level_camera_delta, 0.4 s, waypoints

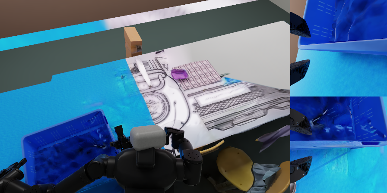R -209 1283 472, -39 83 41, 88 20 43, 51. L -856 1264 319, -21 71 67, -88 16 -44, 52. Camera 1452, 1 82 57, 100 -1 0

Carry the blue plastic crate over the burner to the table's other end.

R486559511501500501499 L517575502480504490499
